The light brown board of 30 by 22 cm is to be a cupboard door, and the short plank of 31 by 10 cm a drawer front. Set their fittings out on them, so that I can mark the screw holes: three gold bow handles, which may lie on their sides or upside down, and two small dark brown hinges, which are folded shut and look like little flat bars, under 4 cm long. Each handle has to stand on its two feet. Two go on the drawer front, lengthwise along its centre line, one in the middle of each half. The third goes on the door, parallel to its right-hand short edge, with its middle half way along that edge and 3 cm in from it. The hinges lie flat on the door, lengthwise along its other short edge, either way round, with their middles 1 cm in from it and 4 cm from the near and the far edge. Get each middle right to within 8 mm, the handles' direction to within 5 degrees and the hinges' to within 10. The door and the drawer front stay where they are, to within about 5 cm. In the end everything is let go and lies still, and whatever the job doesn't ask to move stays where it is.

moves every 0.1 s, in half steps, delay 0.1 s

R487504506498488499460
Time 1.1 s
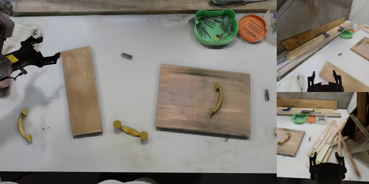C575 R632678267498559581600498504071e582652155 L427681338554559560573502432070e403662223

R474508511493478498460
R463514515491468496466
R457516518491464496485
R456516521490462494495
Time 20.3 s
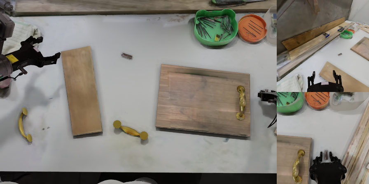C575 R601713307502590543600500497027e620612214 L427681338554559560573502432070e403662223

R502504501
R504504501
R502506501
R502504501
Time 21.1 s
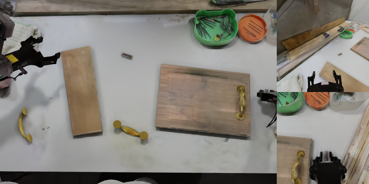C575 R601714308502590544600500496027e619612214 L427681338554559560573502432070e403662223

hold
hold
R500504500500500500474
R500506500500500500474
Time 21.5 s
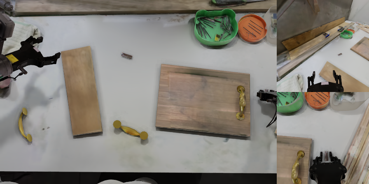C575 R600714308502590544600500497021e619612215 L427681338554559560573502432070e403662223

R502504499500500500485
R502502499500500500490
R502494499500500500490
R502484499500500500490
R502468499
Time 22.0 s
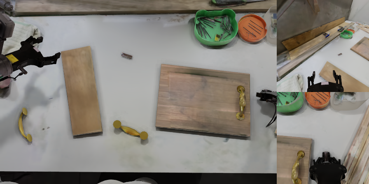C575 R600714307501590543600500497011e619612215 L427681338554559560573502432070e403662223

R505456503
R505468505
R505486505
R504496501
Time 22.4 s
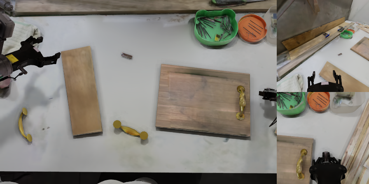C575 R600709307501590543600500497011e620610213 L427681338554559560573502432070e403662223

R504496501
R502496501
hold
hold
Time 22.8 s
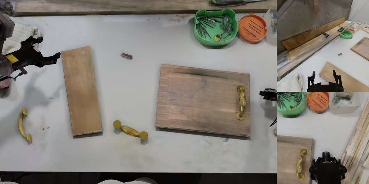C575 R600709307501590543600500497011e620610212 L427681338554559560573502432070e403662223

hold
R487486504
R473474508
R456462512
R446458513500502500490
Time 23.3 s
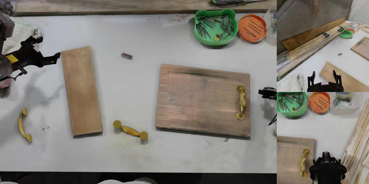C575 R598705308502590543600500496011e620609213 L427681338554559560573502432070e403662223

R438458515
R434460516
R434464516
R434466516502500501490e491512526
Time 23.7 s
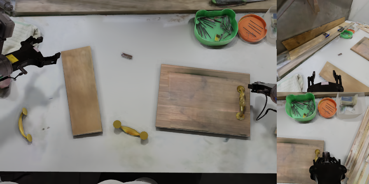C575 R586697310503590543600499494011e619609217 L427681338554559560573502432070e403662223

R433470519e490516530
R429478514
R429480514
R430480516500500500490
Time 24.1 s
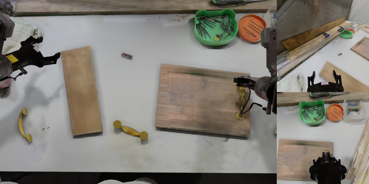C575 R574692313503590543600500493011e617610223 L427681338554559560573502432070e403662223

R428480518
R426484517501500502490
R426488517e471522545
R428492516500502500490e467526547
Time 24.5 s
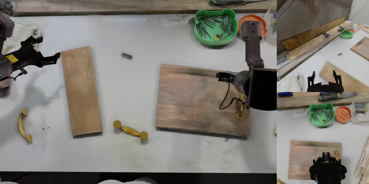C575 R561688316504590543600499492011e612611232 L427681338554559560573502432070e403662223

R425500513
R425502513
R427506514
R427510514501502502490
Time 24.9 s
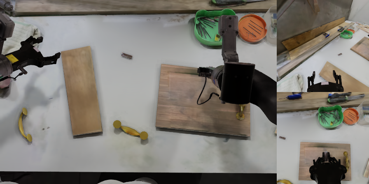C575 R547687319505590543600499491011e605615242 L427681338554559560573502432070e403662223

R427516512
R429520512
R430526511498502501490
R434532510
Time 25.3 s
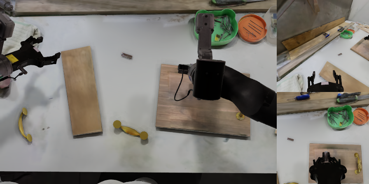C575 R533689323505590544599500489011e596618251 L427681338554559560573502432070e403662223

R436540510
R443546510500502500490
R448552506
R451558503
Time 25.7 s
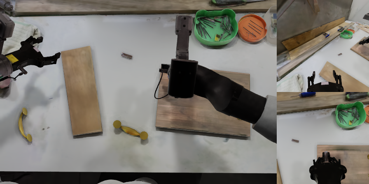C575 R522697325505590544599500488011e586623257 L427681338554559560573502432070e403662223

R465552501498502501490
R475546501
R487534499
R493524498
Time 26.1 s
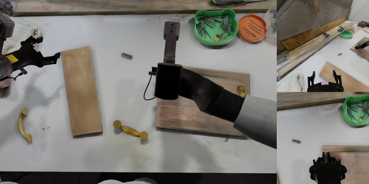C575 R516706326506590543599500487011e579627259 L427681338554559560573502432070e403662223

R498516499
R498514499
R497510497500500500514
R495506497500500500510e495494505
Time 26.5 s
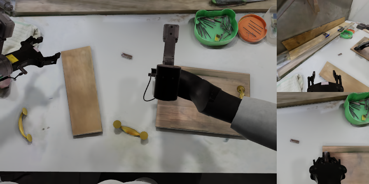C575 R516709326506590543599500487012e578629259 L427681338554559560573502432070e403662223

R496502499500500500508e495492505
hold
hold
hold
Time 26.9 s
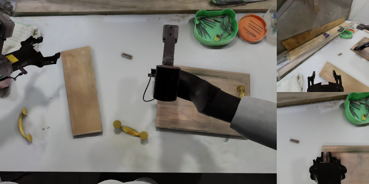C575 R515709326506590543599500487020e578628259 L427681338554559560573502432070e403662223

R498500499
R498496499
R498482499
R500466500
R501458502
R503458503
